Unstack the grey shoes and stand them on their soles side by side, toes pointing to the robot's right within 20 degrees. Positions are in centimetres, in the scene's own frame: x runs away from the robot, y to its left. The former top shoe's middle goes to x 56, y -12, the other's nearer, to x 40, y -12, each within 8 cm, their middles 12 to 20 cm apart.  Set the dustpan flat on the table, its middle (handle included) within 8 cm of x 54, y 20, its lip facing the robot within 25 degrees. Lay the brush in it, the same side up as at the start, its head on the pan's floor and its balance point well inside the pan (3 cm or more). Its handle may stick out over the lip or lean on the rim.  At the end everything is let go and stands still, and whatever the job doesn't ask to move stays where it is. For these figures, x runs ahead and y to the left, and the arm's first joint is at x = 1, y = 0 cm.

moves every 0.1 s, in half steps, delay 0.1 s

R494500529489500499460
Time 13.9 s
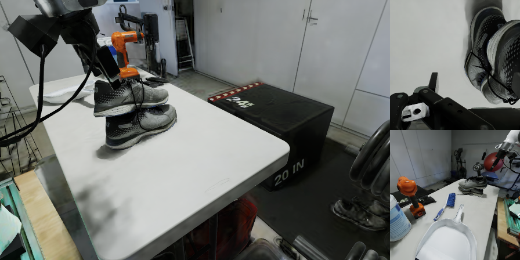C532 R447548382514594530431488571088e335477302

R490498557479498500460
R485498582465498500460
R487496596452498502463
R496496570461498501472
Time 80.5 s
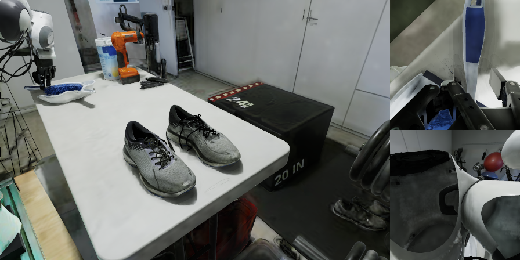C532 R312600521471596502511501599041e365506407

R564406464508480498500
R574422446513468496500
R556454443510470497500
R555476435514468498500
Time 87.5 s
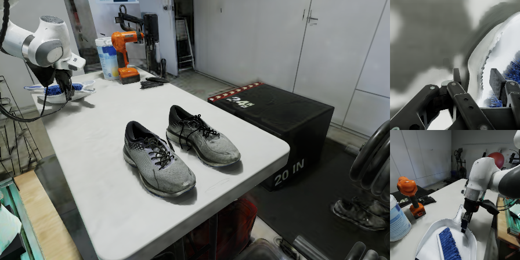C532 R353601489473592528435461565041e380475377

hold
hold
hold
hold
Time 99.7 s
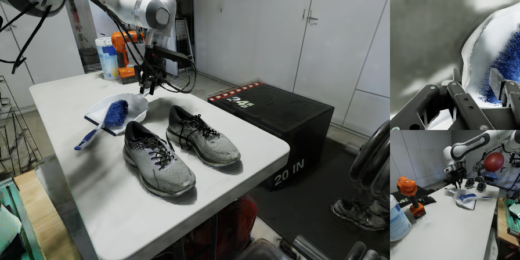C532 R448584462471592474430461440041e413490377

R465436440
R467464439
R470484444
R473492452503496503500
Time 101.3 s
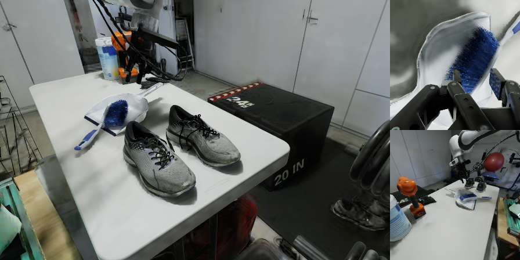C532 R441572450471592474430460440041e403477368

R496502495
hold
hold
hold
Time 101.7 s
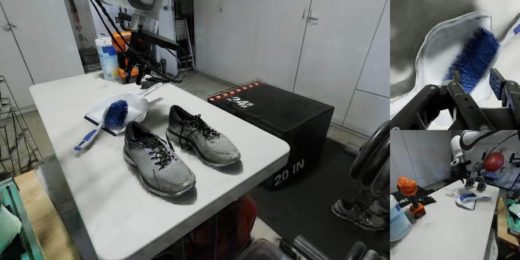C532 R440573449470592475431461439041e402476366

hold
hold
hold
hold
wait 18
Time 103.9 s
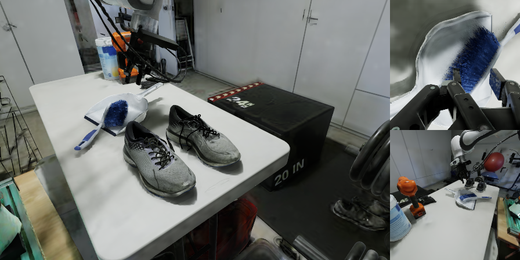C532 R440573449470592475431461439041e402476366

hold
hold
hold
hold
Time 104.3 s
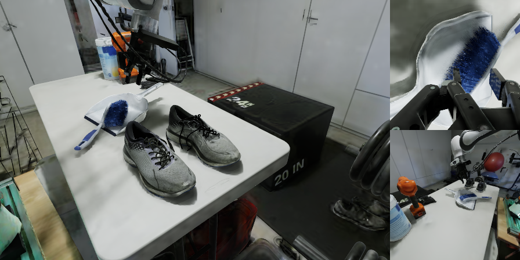C532 R440573449470592475431461439041e403476366

done
